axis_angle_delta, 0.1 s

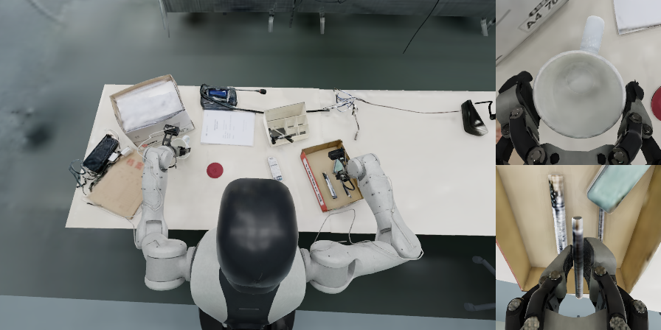R 385 -450 98, 8 3 -100, 35 -94 0, 11. L 530 360 98, 54 -11 -83, -20 -98 0, 95. Camera 50 2 1277, 31 0 -95, 2 -100 0

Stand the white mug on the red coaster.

right position: 0.0 0.0 0.0; gripper: 0.0
left position: 0.1 0.1 0.2; rotation: 0.14 -0.81 0.57 0.3; gripper: 5.5
